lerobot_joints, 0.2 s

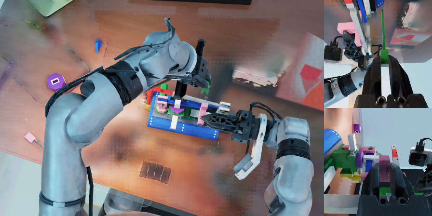R joints -61 -31 70 65 -95 -64 -92, 284 -41 132, -6 100 -2, 0 2 100, 14. L joints -121 29 -125 31 88 -22 54, 342 -21 197, 5 -52 -85, 100 6 3, 10. Camera 97 3 961, 22 6 -97, 26 -96 0
{"right_j1.pos": -61.0, "right_j2.pos": -30.7, "right_j3.pos": 70.5, "right_j4.pos": 64.5, "right_j5.pos": -94.9, "right_j6.pos": -63.7, "right_j7.pos": -91.6, "right_grip.pos": 16, "left_j1.pos": -121.1, "left_j2.pos": 28.8, "left_j3.pos": -125.0, "left_j4.pos": 30.6, "left_j5.pos": 88.4, "left_j6.pos": -22.1, "left_j7.pos": 54.2, "left_grip.pos": 11}

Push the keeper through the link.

{"right_j1.pos": -61.0, "right_j2.pos": -30.7, "right_j3.pos": 70.5, "right_j4.pos": 64.5, "right_j5.pos": -94.9, "right_j6.pos": -63.7, "right_j7.pos": -91.6, "right_grip.pos": 0, "left_j1.pos": -120.5, "left_j2.pos": 28.4, "left_j3.pos": -124.8, "left_j4.pos": 30.1, "left_j5.pos": 88.1, "left_j6.pos": -22.1, "left_j7.pos": 54.0, "left_grip.pos": 0}
